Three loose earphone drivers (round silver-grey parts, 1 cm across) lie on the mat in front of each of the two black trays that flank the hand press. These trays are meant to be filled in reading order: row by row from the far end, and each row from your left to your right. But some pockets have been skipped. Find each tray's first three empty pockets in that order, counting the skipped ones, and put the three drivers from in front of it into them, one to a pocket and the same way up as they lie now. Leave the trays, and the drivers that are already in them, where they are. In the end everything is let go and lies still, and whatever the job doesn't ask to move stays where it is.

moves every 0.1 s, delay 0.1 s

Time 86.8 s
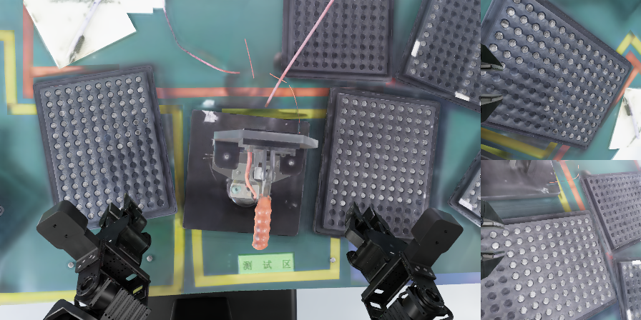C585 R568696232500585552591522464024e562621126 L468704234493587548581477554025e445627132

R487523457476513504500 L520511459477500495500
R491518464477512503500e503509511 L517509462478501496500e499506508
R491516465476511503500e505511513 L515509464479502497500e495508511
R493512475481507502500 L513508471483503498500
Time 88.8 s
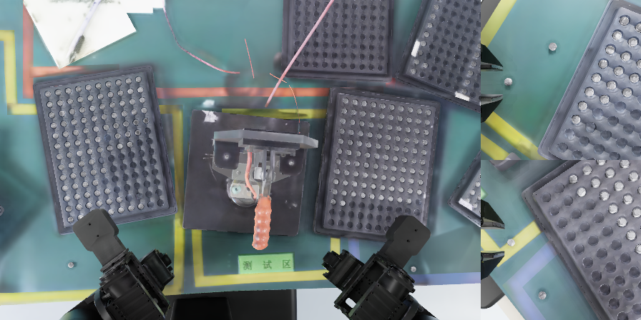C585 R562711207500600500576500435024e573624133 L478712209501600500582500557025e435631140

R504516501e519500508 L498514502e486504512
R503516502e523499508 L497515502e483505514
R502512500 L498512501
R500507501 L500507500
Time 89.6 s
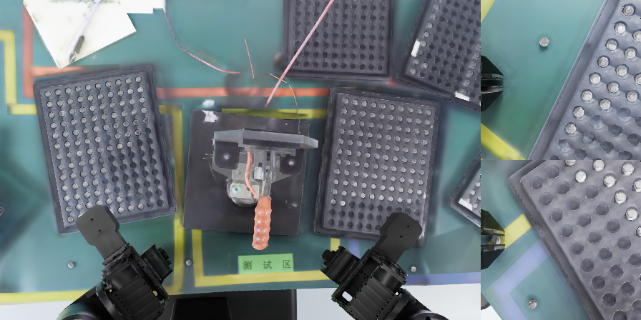C585 R564717208500600500576500435008e579624136 L477718210500600500582500558005e431633145

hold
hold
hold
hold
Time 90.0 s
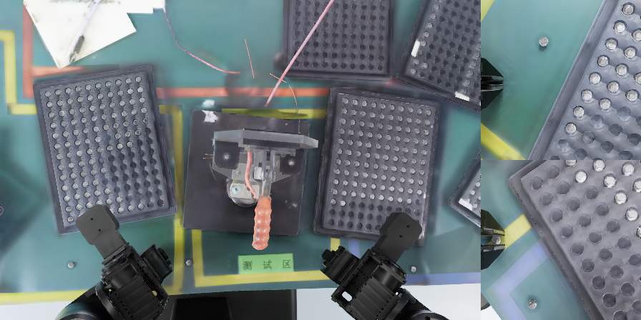C585 R563718208500600500576500435008e580624136 L477718210500600500582500557003e430633145

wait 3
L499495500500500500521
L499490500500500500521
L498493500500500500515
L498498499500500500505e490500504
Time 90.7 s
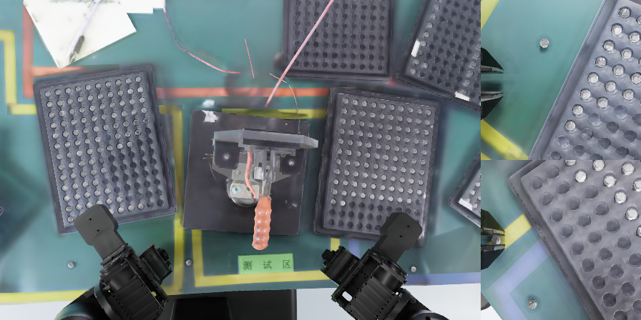C585 R563717208500600500576500435008e580624136 L477715210501600500582500557022e429633145

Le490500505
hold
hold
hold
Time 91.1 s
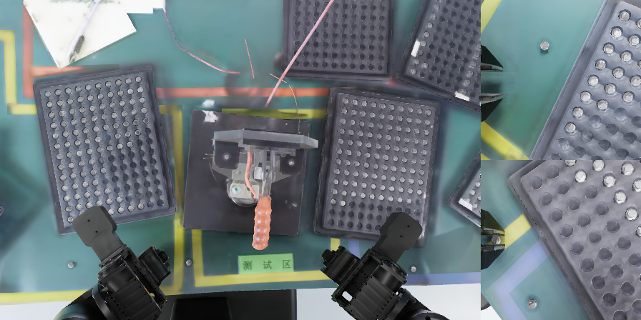C585 R563717208500600500576500435008e580624136 L477716209500600500582500557023e427632146

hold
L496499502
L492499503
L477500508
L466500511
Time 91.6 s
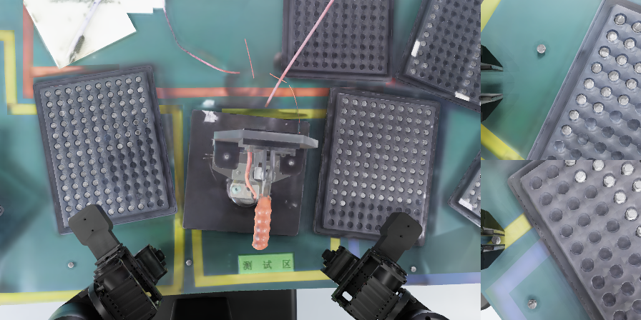C585 R563717208500600500576500435008e580624136 L475715210501600499582500557023e425632146

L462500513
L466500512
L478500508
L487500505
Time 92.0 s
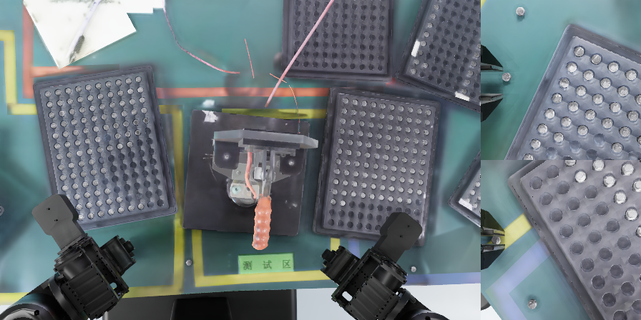C585 R563717208500600500576500435008e580624136 L462715214501600500582500557023e417630148

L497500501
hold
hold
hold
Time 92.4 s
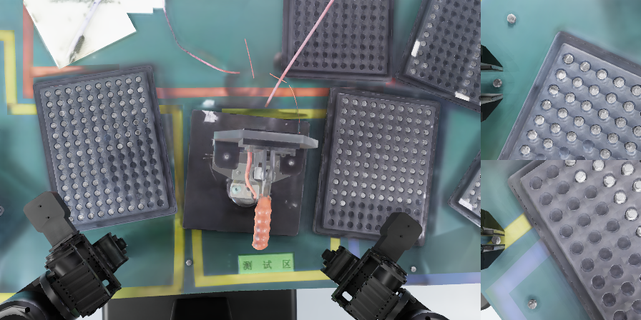C585 R563717208500600500576500435008e580624136 L460715215500600500582500557023e416630149

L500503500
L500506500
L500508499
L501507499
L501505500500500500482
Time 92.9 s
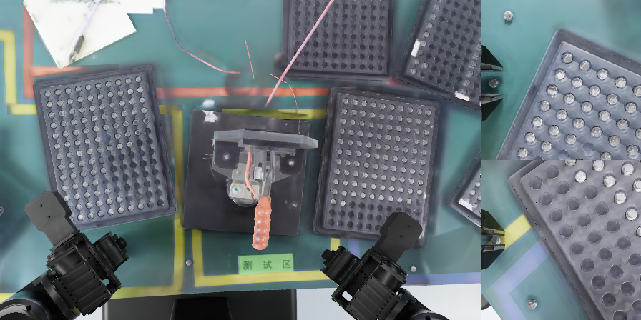C585 R563717208500600500576500435008e580624136 L460717215501600500582500557023e416630149

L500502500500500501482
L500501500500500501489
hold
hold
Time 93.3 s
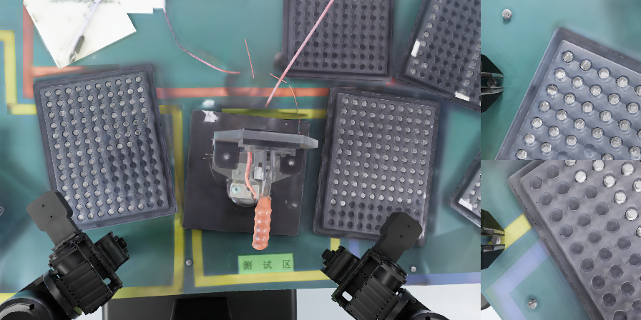C585 R563717208500600500576500435008e580624136 L460718215500600500582500557008e417631149

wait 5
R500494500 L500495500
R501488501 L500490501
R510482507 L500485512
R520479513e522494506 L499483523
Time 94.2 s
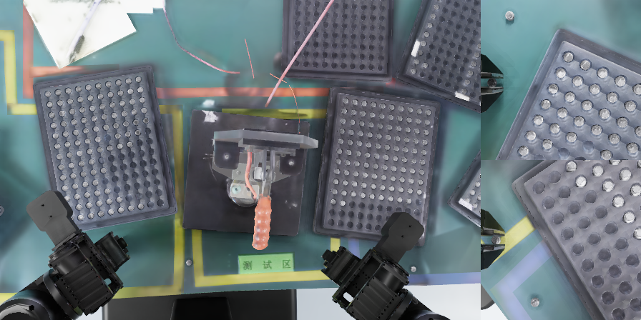C585 R563714208499600499576500435008e582624136 L460716215500600499582501557008e417631150

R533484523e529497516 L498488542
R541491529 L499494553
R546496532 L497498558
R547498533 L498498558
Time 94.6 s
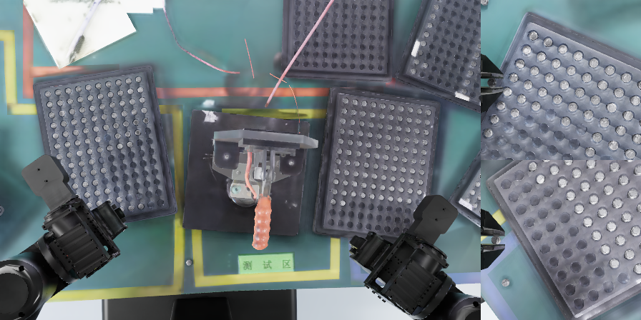C585 R576709216499600499577500436008e591623142 L460713231500600499582501557008e418635161

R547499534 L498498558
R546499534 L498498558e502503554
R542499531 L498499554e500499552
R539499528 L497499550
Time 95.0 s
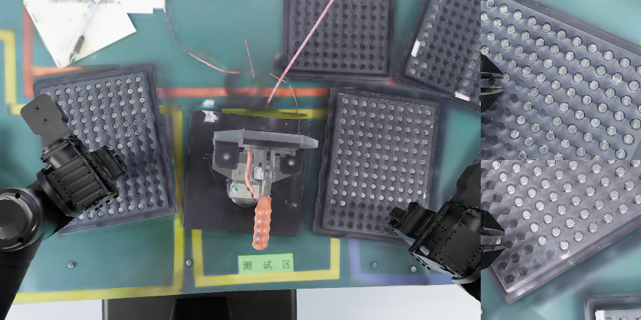C585 R595709229499600499577500436008e601623155 L459713255500600499582500558008e422638182

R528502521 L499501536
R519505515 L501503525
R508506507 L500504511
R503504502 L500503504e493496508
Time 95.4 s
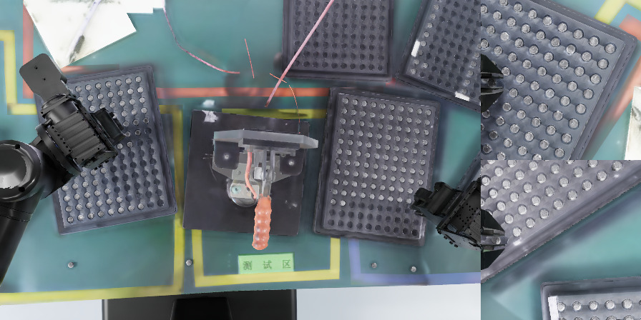C585 R604711235500600500576500435008e605622162 L459714266500600500582500558008e423637193

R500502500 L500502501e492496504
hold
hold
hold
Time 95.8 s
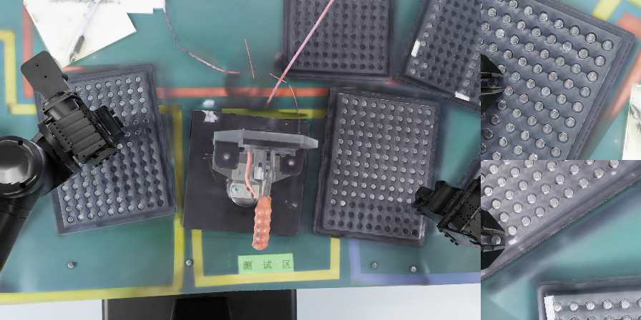C585 R604711235500600500576500435008e605622163 L459715266500600500582500557008e421636194

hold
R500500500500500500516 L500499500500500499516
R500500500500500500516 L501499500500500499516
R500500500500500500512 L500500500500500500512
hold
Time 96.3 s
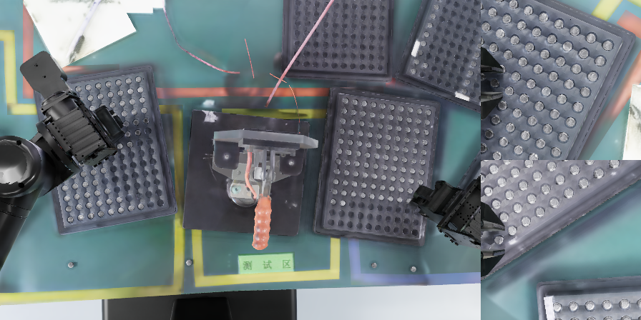C585 R604711235500600500576500435022e605622163 L459715266500600500582500557021e421636194

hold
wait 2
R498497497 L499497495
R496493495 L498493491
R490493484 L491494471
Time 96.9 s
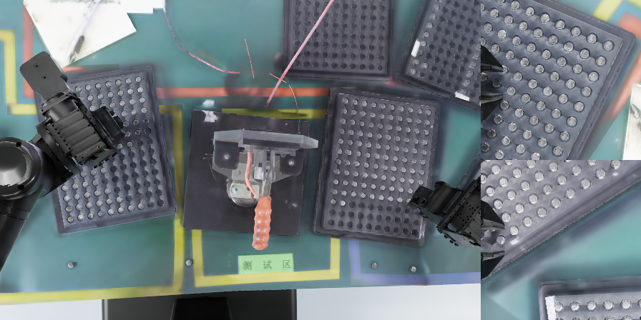C585 R603711235500600500576500436023e605622161 L459714265500600500582500557023e420636192

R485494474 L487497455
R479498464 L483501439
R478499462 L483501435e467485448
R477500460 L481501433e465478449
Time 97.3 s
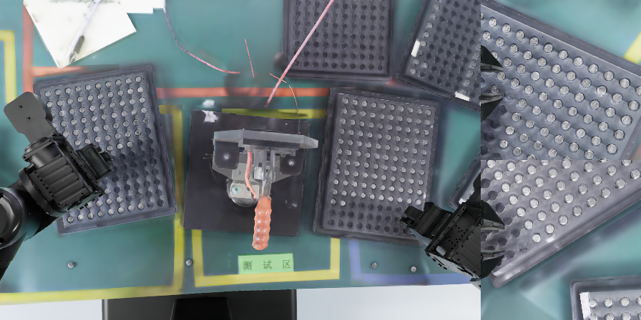C585 R596709225500600500576500436023e602621151 L453712248500600501582499558023e412634177

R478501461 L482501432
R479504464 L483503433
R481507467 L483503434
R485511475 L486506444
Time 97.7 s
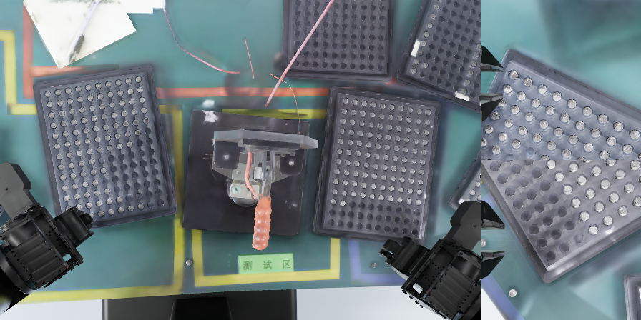C585 R588710211500600500576500435023e596618139 L446712223500600501582499557023e401625159

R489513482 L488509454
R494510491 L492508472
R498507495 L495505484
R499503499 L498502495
